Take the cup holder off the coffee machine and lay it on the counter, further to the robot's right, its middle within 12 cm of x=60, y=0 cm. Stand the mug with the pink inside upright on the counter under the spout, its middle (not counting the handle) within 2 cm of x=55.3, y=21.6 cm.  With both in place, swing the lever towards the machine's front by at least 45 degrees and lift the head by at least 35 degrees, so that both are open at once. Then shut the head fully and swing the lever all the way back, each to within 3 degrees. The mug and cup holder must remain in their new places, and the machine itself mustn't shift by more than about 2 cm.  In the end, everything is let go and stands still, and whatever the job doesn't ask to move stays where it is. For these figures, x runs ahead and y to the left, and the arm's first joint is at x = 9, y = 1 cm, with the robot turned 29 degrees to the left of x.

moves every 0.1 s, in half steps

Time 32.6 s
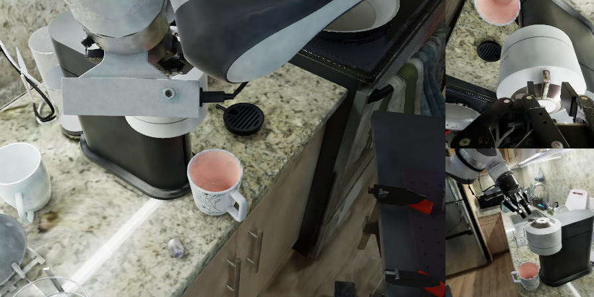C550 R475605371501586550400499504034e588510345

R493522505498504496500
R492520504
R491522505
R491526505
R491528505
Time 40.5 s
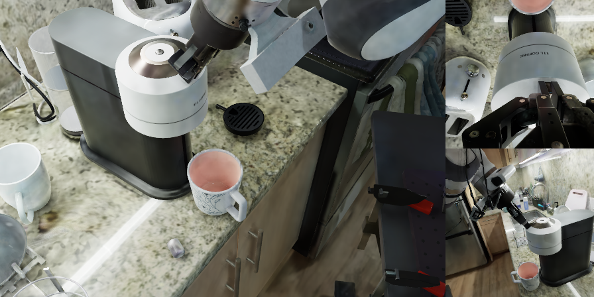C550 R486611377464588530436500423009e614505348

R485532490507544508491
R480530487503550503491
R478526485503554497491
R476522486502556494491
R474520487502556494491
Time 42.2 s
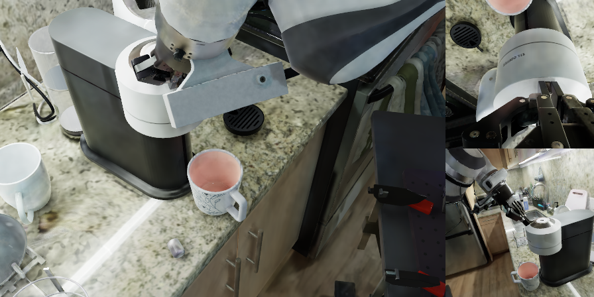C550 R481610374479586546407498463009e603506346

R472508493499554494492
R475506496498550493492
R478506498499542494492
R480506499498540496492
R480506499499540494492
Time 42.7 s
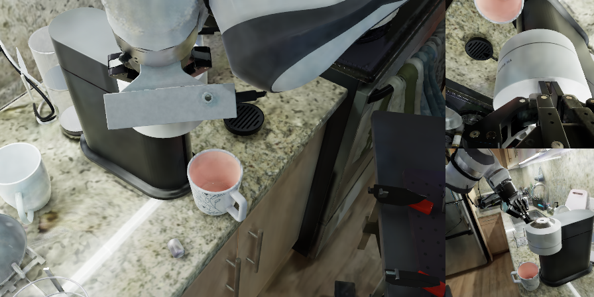C550 R477610373493587549401498489009e593509346

R482506501499538494492
R486506502499528494492
R490506502499518494492
R496506502501510496492
R499506502501506496492
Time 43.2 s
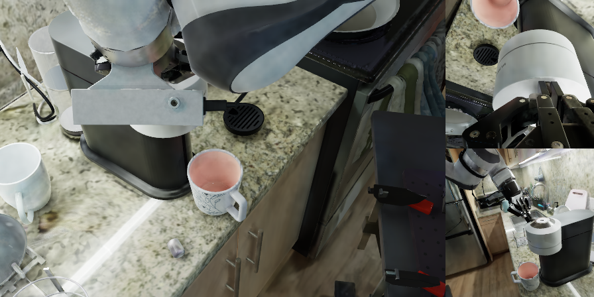C550 R475610373499587549400498502009e587511346

R500506503
R500506503
R500506503
R500506503
R500506503
R500506503
R500506503
R500506503
R500506503
R500506503
R502506501
R502506501
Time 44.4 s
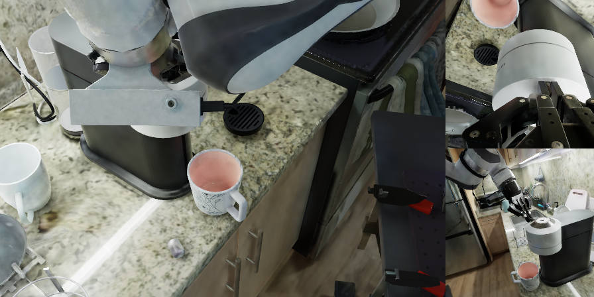C550 R475610373500587550400499502009e587511346

R502506501
R502502504500500497532
R503498505500496497532
R503496503500496497530
R504492501500498497521
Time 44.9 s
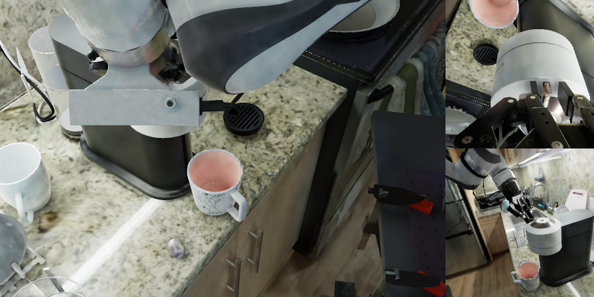C550 R474611373500587550400499502032e586511346

R505484497500498497512
R506474489
R506446474
R508422461
R514404447
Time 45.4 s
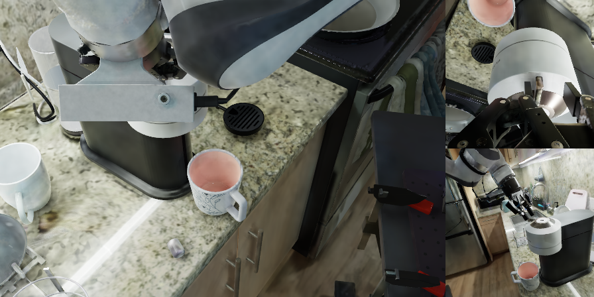C550 R472606371499587550400498501040e586511345

R519394441
R522416456
R523444472
R524470486
R523484493
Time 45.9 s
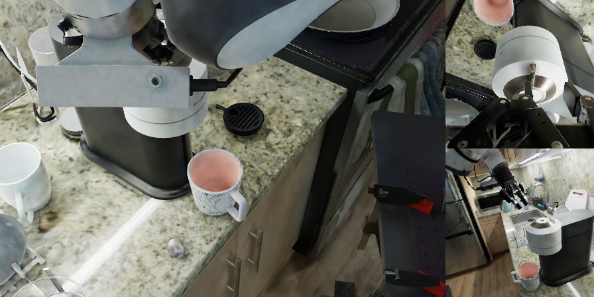C550 R472596365498587550400498501040e589510344

R523486493
R523486493
R519486492
R514486496
R510490498
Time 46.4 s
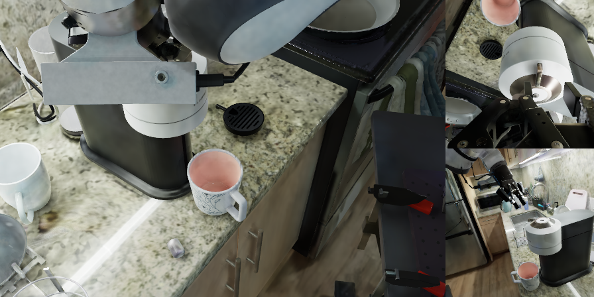C550 R474595364501587550400500501040e590510343

R504496501
hold
R502506501
R502506501
R502506501
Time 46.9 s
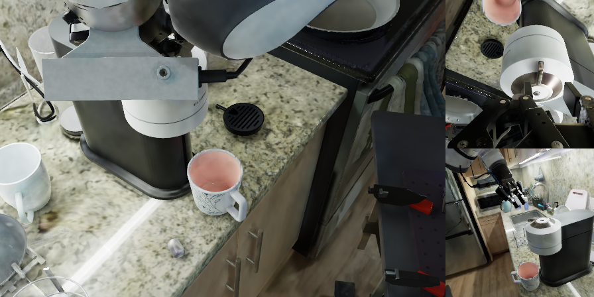C550 R475594364501587549400500501040e591509343

R500506500
hold
hold
hold
hold
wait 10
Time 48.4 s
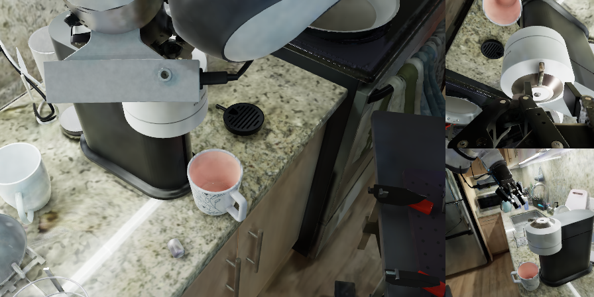C550 R475594364501587549400500501040e591509343

hold
hold
hold
hold
hold
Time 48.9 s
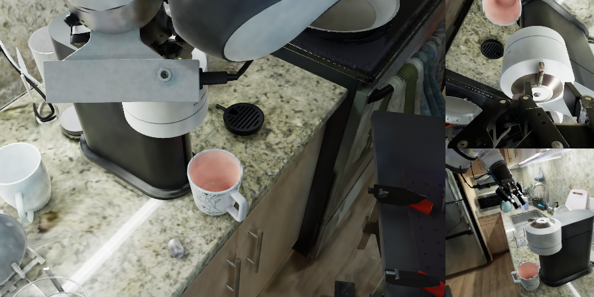C550 R475594364501587549400500501040e591509343

done
